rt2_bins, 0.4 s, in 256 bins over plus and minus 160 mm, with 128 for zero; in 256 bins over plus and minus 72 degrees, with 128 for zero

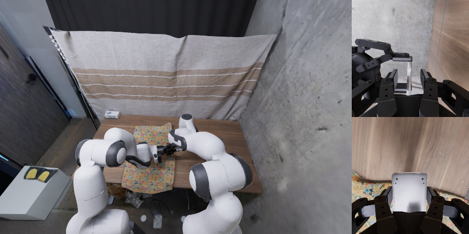R 532 -130 198, 0 1 -100, -98 -21 0, 54. L 513 -89 189, 20 -98 0, -2 0 -100, 38. Camera -93 -70 1160, 70 0 -72, 4 -100 3

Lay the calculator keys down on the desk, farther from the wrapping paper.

0 128 126 128 128 128 128 214 128 128 128 128 128 128 141
